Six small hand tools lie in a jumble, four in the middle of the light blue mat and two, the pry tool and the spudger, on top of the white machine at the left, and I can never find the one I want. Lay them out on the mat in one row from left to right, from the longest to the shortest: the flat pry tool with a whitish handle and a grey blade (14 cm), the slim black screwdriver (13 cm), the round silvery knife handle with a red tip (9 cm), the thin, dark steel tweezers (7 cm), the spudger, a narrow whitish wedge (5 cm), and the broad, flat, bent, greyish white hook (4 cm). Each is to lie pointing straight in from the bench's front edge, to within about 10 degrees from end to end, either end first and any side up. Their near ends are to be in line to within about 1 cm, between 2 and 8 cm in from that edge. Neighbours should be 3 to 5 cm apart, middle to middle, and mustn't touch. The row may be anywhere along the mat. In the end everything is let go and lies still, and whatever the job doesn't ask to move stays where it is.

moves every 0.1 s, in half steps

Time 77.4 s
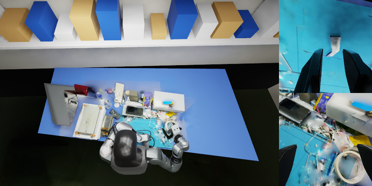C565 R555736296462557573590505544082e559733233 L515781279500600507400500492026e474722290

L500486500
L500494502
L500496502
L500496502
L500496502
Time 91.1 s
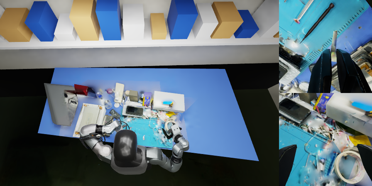C565 R555736296462557573590505544082e559733233 L467760292502600498417501444008e422711283

L552526489508528506492e557496553
L557532485506532506492
L551534477500530504492
L548528489506526504492
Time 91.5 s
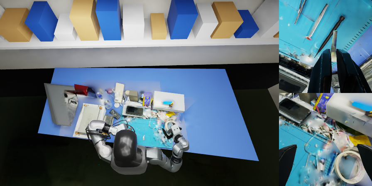C565 R555736296462557573590505544082e559733233 L476765290500600501409500459008e432712291

L558528491508532504492e578502536
L554524489508530504492e574496532
L550528491508528504492
L555534483506532504492
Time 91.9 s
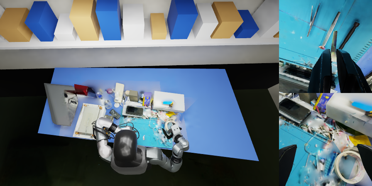C565 R555736296462557573590505544082e559733233 L484768289499600506404500472008e442712295

L551526485506530502492
L552526493510530501492
L556526493510532501492
L556524489508532500492e566500501
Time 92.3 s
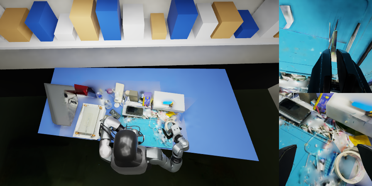C565 R555736296462557573590505544082e559733233 L496774286500599510400500493008e455715297

L542524496508524500492e550500497
L532526492504520502492
L529528488502520502492
L524524491502516500492
